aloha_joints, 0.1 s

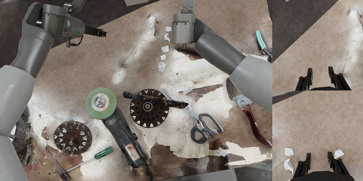R joints 47 13 -52 -64 97 32 -70, 600 -133 49, 49 -15 -86, -28 -96 1, 37. L joints -84 28 97 -54 -88 57 -4, 623 186 122, 34 -18 -93, -47 -88 0, 36. Camera 158 -47 850, 29 17 -94, -16 -96 -22
[-1.466, 0.495, 1.686, -0.938, -1.543, 0.999, -0.063, 0.49, 0.827, 0.224, -0.913, -1.110, 1.691, 0.560, -1.217, 0.51]

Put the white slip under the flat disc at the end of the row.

[-1.466, 0.495, 1.686, -0.938, -1.543, 0.999, -0.063, 0.51, 0.734, 0.296, -0.880, -1.254, 1.684, 0.443, -1.308, 0.53]
